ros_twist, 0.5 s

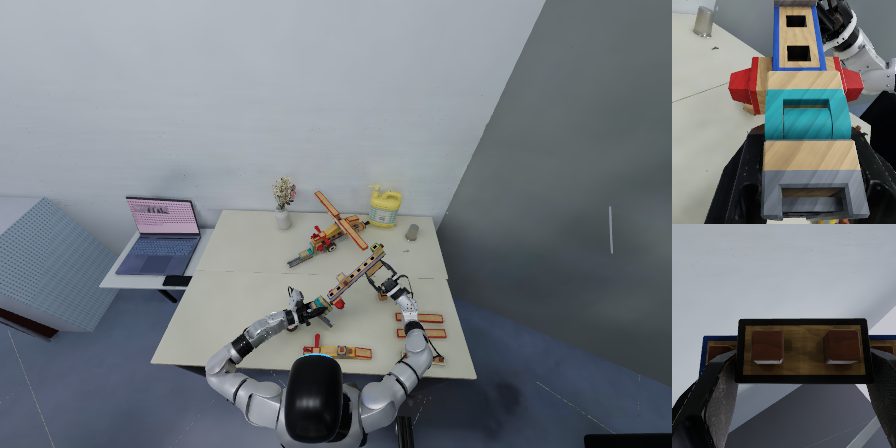R 420 -165 260, 69 66 30, -56 75 -35, 63. L 300 17 196, 41 -91 -11, -81 -41 42, 31. Camera -57 -44 1066, 65 2 -76, 3 -100 -1

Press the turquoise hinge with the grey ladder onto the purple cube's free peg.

right_twist: {linear: {x: 0.000, y: 0.000, z: 0.000}, angular: {x: 0.00, y: 0.00, z: 0.00}}
right_gripper: {position: 0.023}
left_twist: {linear: {x: 0.004, y: -0.004, z: 0.003}, angular: {x: 0.01, y: 0.00, z: 0.00}}
left_gripper: {position: 0.000}
